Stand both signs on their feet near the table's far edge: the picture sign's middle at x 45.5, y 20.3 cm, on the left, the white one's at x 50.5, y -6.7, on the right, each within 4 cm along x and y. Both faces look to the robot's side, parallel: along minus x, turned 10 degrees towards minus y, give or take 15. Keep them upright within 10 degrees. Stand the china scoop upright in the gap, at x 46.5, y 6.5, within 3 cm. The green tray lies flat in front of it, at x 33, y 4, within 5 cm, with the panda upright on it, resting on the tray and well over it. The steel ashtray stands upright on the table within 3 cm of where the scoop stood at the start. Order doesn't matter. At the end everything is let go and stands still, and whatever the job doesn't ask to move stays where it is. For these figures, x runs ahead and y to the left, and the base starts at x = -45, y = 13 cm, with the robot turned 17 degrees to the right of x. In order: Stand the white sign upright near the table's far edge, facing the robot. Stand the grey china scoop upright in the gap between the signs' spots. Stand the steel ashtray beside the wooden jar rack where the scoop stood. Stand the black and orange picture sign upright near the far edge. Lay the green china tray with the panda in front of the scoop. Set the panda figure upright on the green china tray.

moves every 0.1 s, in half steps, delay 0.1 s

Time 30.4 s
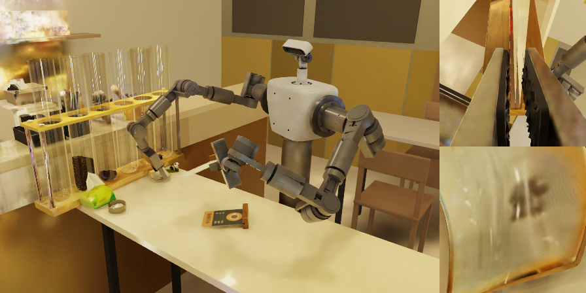C520 R422719732534589529555506417088e453601733 L501645599490533594464411527006e580649519 E500541

R500500500500500500460
R500502500500500500460
R500502500500500500460
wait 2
R500482500
R501464498
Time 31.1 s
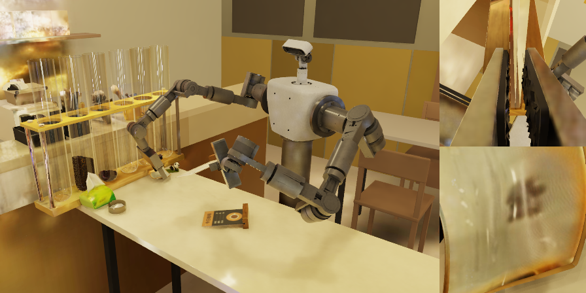C520 R423719733535589529555506417083e454599733 L501645599490533594464411527006e580649519 E500541

R509446482
R519436467
R528428449
R534424439
R535422435
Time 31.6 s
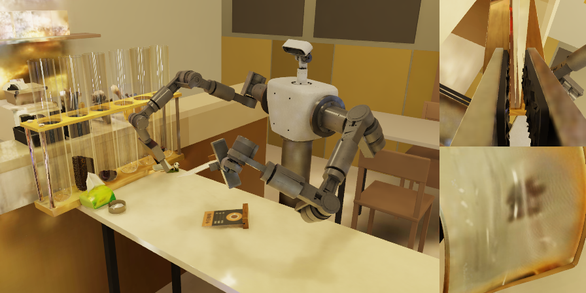C520 R428702723535589529555506417083e458587729 L501645599490533594465411527006e580649519 E500541

R536422438e528444485
R534428443e522452491
R529434447
R523452460
R516466472
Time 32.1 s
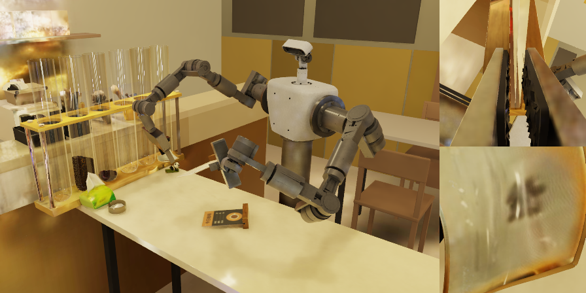C520 R437685709535589529555505417083e464576725 L501645599490533594465411527006e580649519 E500541

R506484488
R501496498e495498509
Re493500510
hold
hold
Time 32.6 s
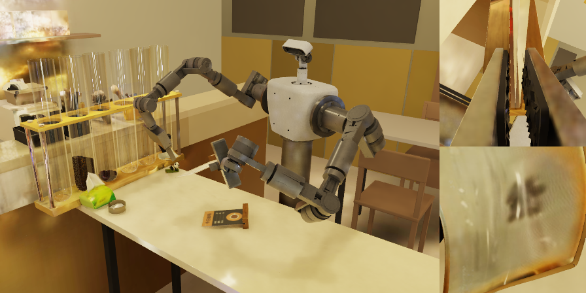C520 R438683707535589529555505417083e465575725 L501645599490533594465411527006e580649519 E500541

hold
R500500500e500500500
R497504496498496499490e500502500
R495508493496490500490e499504497
R493510492495484502490e501502498
R490512488493480501490e500504496
R486516484491476500490e499508493
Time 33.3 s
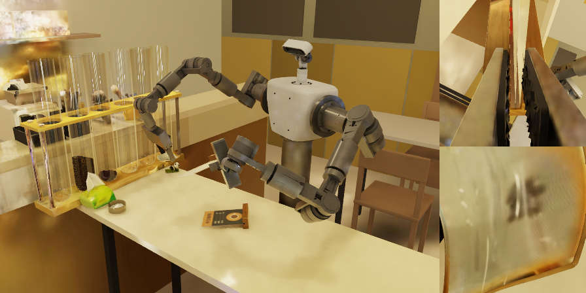C520 R436684706532590529562503422083e465575724 L501645599490533594465411527006e580649519 E500541

R485520481491472500490e499510493
R484522478488468501490e499510493
R481524475488464501490e502508492
R481524472488460501490e500512491
R481526468487456500490e500512491
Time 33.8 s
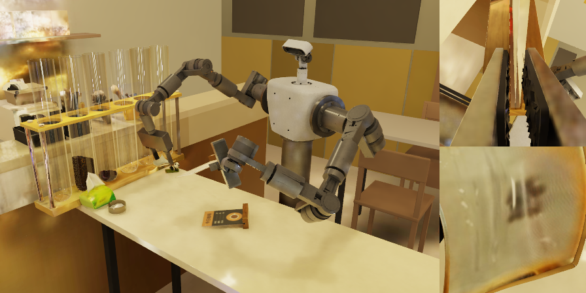C520 R431690699522594527585495448083e466577722 L501645599490533594465411527006e580649519 E500541

R480526465487452500490e501512489
R477528461487450503490e501514489
R477528457487448503490e501514489
R479528453486444502490e502516487
R481528450486442502490e502516487
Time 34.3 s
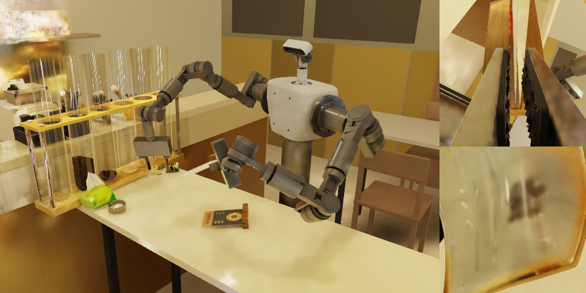C520 R425697688509597522600492495083e466581719 L501645599490533594465411527006e580649519 E500541

R480526447487440503490e502518487
R482526443489438503490e501520485
R484526438489438503490e503522486
R488524435491436504490e503520486
R489522434491434504490e503520486
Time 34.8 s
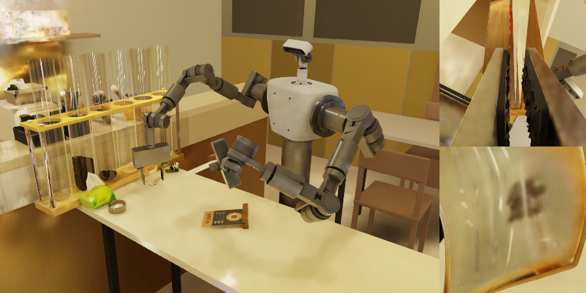C520 R420703673495599513585497553083e466585716 L501645599490533594465411527006e580649519 E500541

R492522433490434506490e502518487
R495520430492436507490e504518488
R498516429494436508490e505520487
R499516428493436510490e505518487
R503514428493436510490e504516488
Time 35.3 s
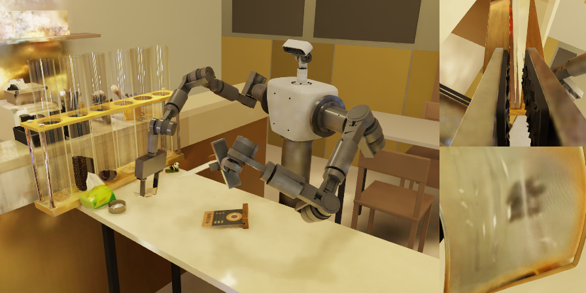C520 R418708656485599501543506590083e467590713 L501645599490533594465411527006e580649519 E500541

R508512428495438511490e504518488
R510510429495440511490e504518488
R513508430495442511490e504516488
R514504433495446513490e505514489
R515504436495448513490e505514491
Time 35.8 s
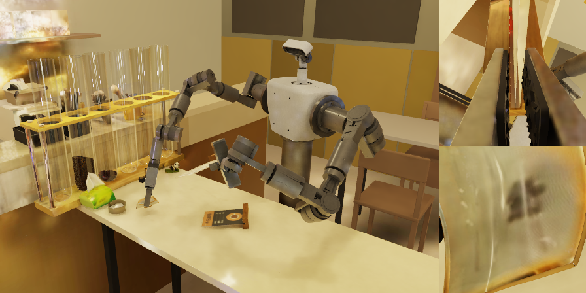C520 R420710636479596484481512597083e468594710 L501645599490533594465411527006e580649519 E500541

R516502438495448513490e505514491
R518502442495452513490e505514491
R519500445495458513490e505514491
R519500449496460512490e505514491
R518500455498464513490e504514493
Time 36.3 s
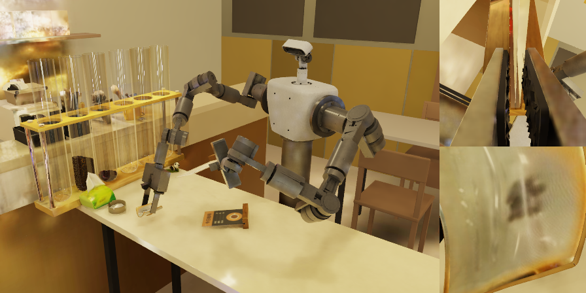C520 R425711621477593471439510579083e469597708 L501645599490533594465411527006e580649519 E500541

R516498459496470512490e504512493
R515498465497472510490e503508495
R513498471498478508490e503508495
R510498476499482506490e502506496
R508498484498488504490e501504498
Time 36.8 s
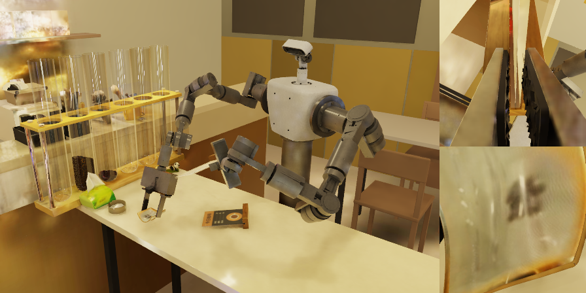C520 R428710612477590464422505562083e470599706 L501645599490533594465411527006e580649519 E500541

R505500491499494502490e500502500
Re500500500
hold
hold
hold
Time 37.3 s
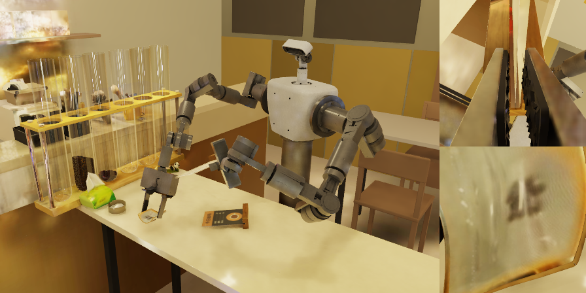C520 R429710611477590463420505560083e470601706 L501645599490533594465411527006e580649519 E500541

hold
R500512500
R500524500
R500528500
R500528500
R500528500
R500520500e492524507
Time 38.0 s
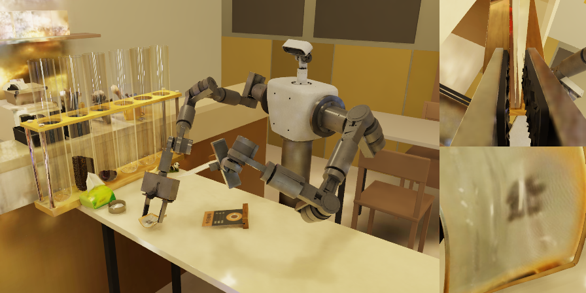C520 R430716611478590463420505560083e470605705 L501645599490533594465411527006e580649519 E500541

R500512500e489520508
R500510500
R500510500
R500508500
R500506500
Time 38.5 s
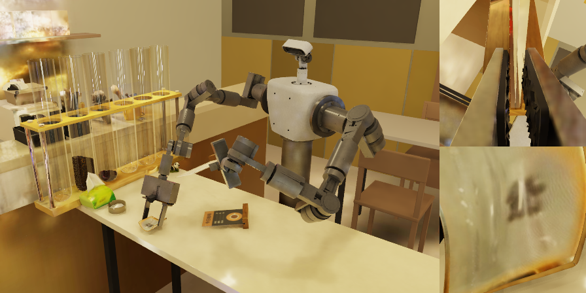C520 R429719611478590463420505560083e469609706 L501645599490533594465411527006e580649519 E500541

R500506500
R500504500500500500514
R500502500500500500512
R500500500500500500508
hold
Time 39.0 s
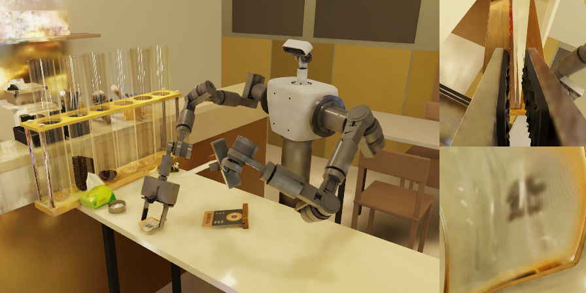C520 R429720610478590462420505560095e469608706 L501645599490533594465411527006e580649519 E500541

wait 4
R502486501
R501468503
R501446503
R500432504
R500432504e489454521
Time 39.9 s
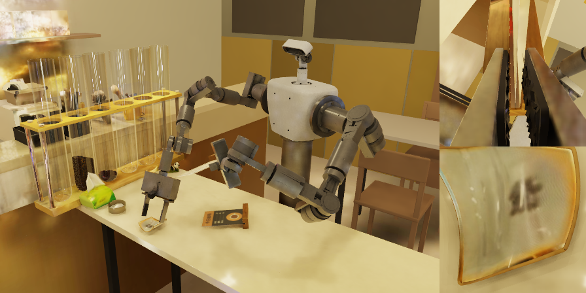C520 R430713611478590463420505560095e469604707 L501645599490533594465411527006e580649519 E500541

R500436504e489460521
R501450503
R500464500
R500484500
R499496502
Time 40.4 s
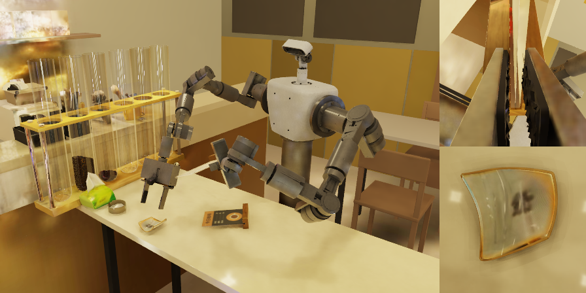C520 R430699612477590462420505560094e467594710 L501645599490533594465411527006e580649519 E500541

hold
hold
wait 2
R494500504e498500504
R481506515501508503500e491504509
R464510531502516505500e486510515
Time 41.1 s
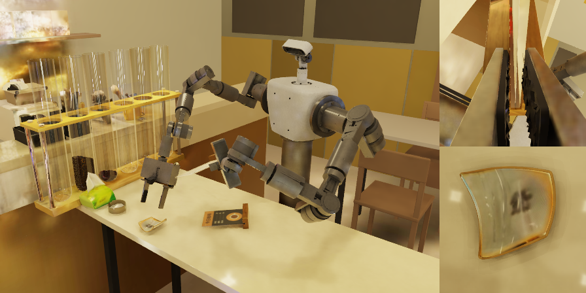C520 R429699613476590463421504561094e467594711 L501645599490533594465411527006e580649519 E500541

R445514546504518506500e479514523
R432514555503524508500e474518529
R423516562499528511500e471522535
R419514566498530513500e468524540
R415510569497532514500e468528540
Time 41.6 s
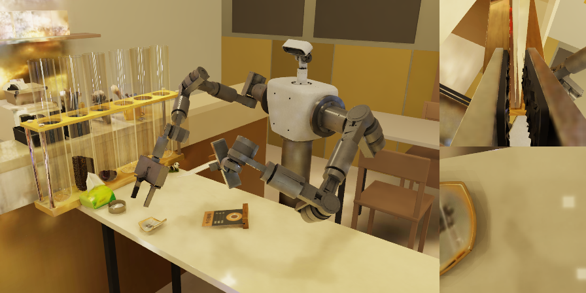C520 R410702628460587471439498579094e460599719 L501645599490533594465411527006e580649519 E500541

R417506565495530515500e470528541
R423502564492528516500e472526542
R430498558492528516500e475526541
R439496550490524515500e479524536
R451494538489518512500e482520531
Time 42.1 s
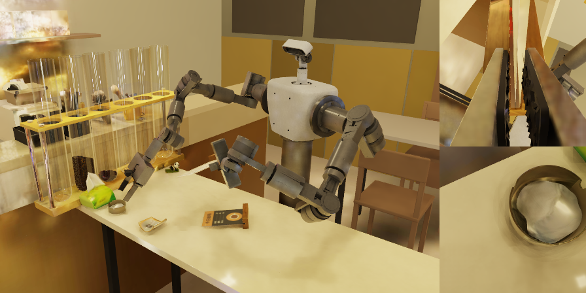C520 R391702643441578478463498593094e454605728 L501645599490533594465411527006e580649519 E500541

R465494529493512510500e487514525
R479496519496508507500e493508514
R492500507e497504505
hold
hold
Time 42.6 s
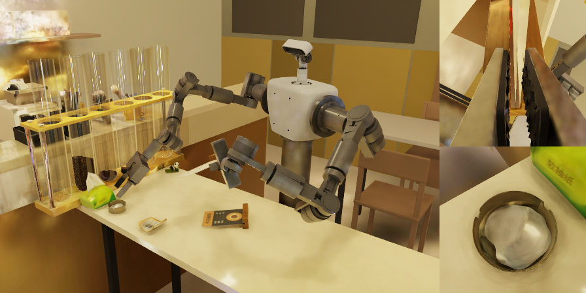C520 R386701647436574479469499595094e452608732 L501645599490533594465411527006e580649519 E500541

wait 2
R498512499
R494522499
R492528498e510496480
R492526498e514488473
R495524497
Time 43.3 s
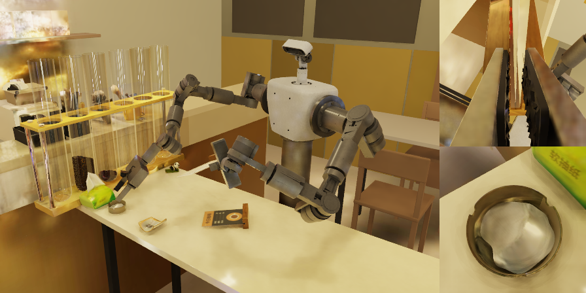C520 R385708648436574480469499595094e453610730 L501645599490533594465411527006e580649519 E500541

R495526497
R495528497
R494530499e514502478
R494530499e515498474
R497522496
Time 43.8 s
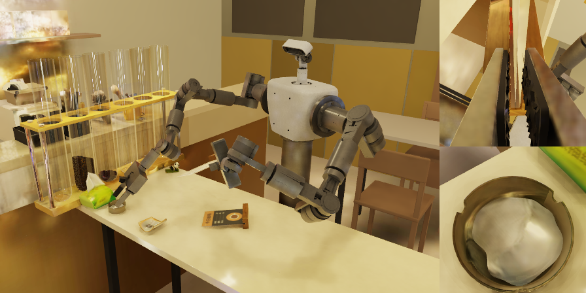C520 R383714647436574480469499595094e456611725 L501645599490533594465411527006e580649519 E500541

R498524499
R498528499
R501524498
R501516498
R501512498
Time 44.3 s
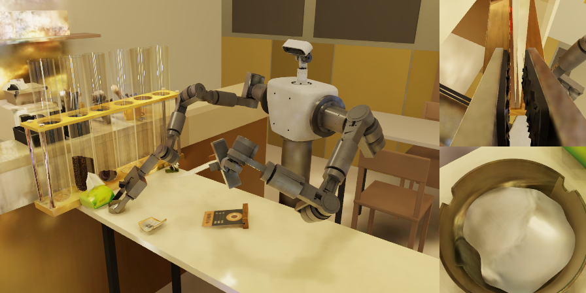C520 R382719647436574479469499595094e460611718 L501645599490533594465411527006e580649519 E500541

R501506498500500500460
R501502498500500500460
R500500500500500500460
R502502501500500500460
R500502500498500499460
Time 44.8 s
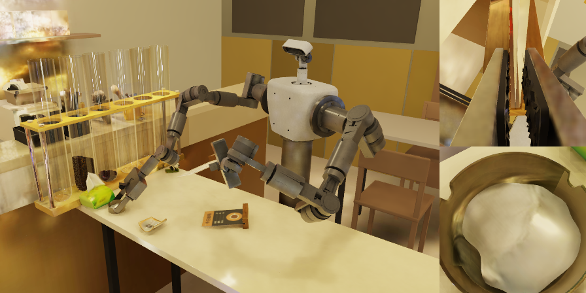C520 R382720647436574479469500595081e462610716 L501645599490533594465411527006e580649519 E500541

hold
hold
R501480503
R501462503
R505440512
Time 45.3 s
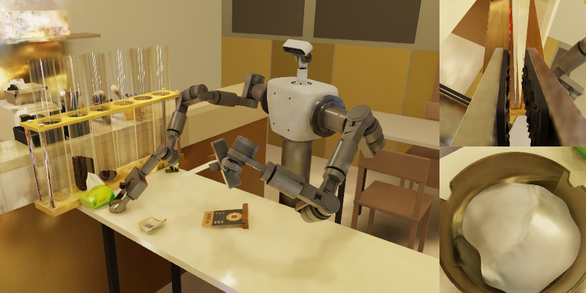C520 R383718647437575479469500595081e461605718 L501645599490533594465411527006e580649519 E500541

R508420520
R511404531e488408546
R515396537e491402554
R512400538
R512406533
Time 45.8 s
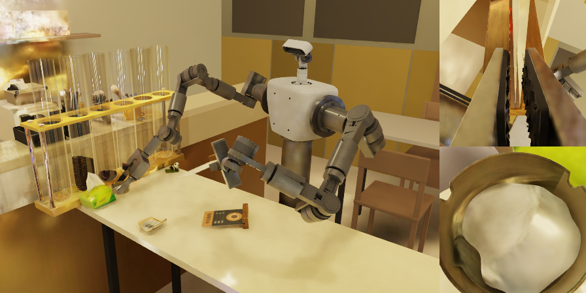C520 R387695655437574479468500595081e460585725 L501645599490533594464411527006e580649519 E500541

R508430524
R505452516
R503478508
R502492501
hold
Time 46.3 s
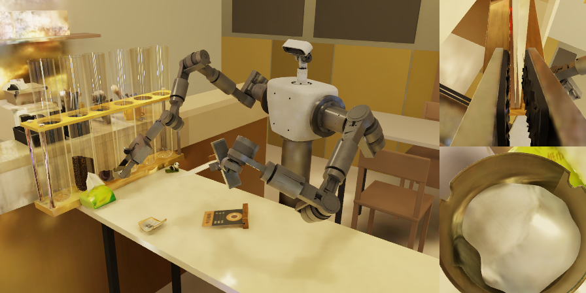C520 R388683659436574479469500595081e462573731 L501645599490533594465411527006e580649519 E500541

Re494506508
Re492506507
hold
hold
hold
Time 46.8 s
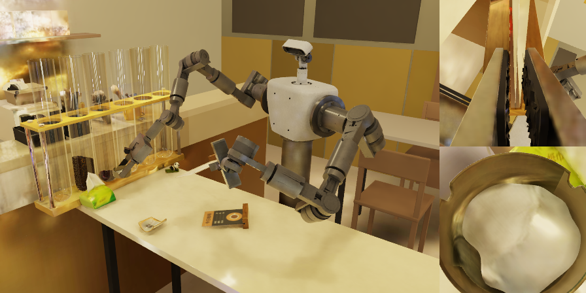C520 R388683659436574479469500595081e461574731 L501645599490533594465411527006e580649519 E500541

R501506507501504498490e497504501
R502518526500514496490e498506499
R508534547496528491490e497508496
R514548570495542488490e496512495
R524560593497552487490e496518495
R534564609497560487490e494520495
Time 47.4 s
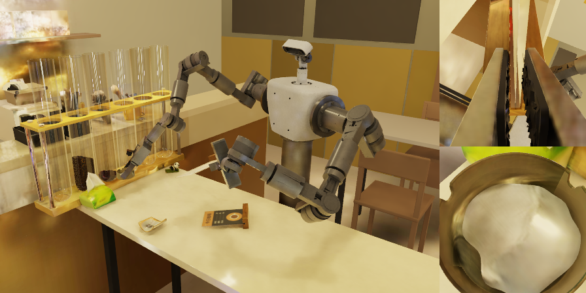C520 R391692673438579495499505600081e461576731 L501645599490533594465411527006e580649519 E500541

R545564619499566488490e495520493
R553560628502570492490e495522493
R565554632505570496490e495524493
R572544631508568497490e494522495
R574534623511564501490e495522493
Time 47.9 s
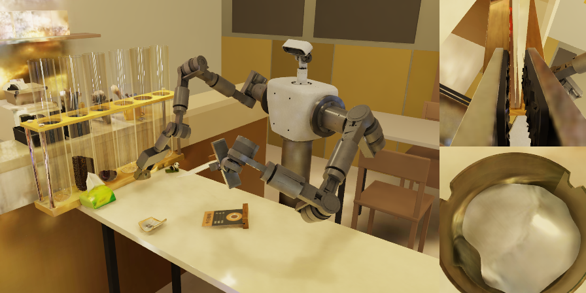C520 R406707707453582533561503580081e459581729 L501645599490533594465411527006e580649519 E500541

R572524613512560504490e496522494
R569514598512550506490e496518495
R558506579512540506490e497516496
R545502557509528505490e497512496
R527500532505516503490e498506499
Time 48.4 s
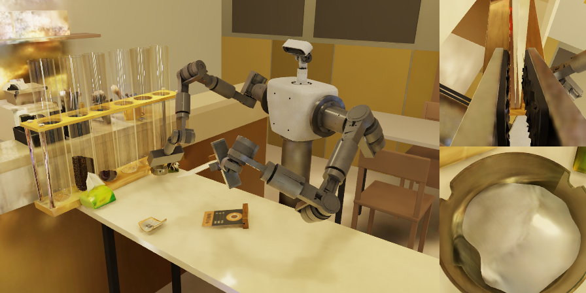C520 R422710731469575558588501547081e459586727 L501645599490533594465411527006e580649519 E500541

R510500512504506500490e498504499
hold
hold
hold
hold
